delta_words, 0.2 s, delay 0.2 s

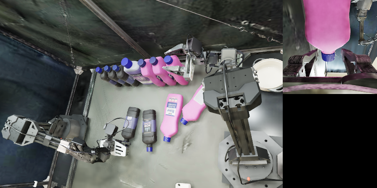R -251 612 373, -96 -16 21, -22 0 -98, 54. L -568 804 87, 8 94 32, -96 0 27, 26. Camera 823, -48 81 34, 86 51 0

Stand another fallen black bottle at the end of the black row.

R right 2 up 8 near 1 tipaway 2 ccw 1 tipright 2 open 1 L up 29 away 2 tipnear 9 ccw 1 tipleft 2 close 26
